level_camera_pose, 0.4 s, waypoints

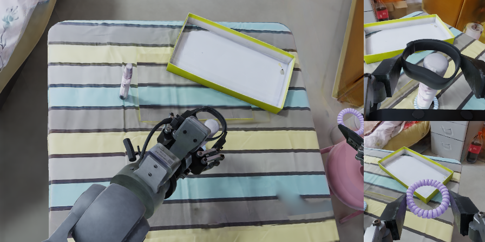R 450 641 264, -39 50 77, 89 0 45, 53. L 188 686 262, 59 44 68, 77 -5 -64, 65. Camera 850, 18 92 35, 98 -19 0
R613660316461550577589500545053 L547671315559544568577495436065

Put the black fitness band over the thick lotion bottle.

R613660316461550577589500545042 L547692315559545567577495436054
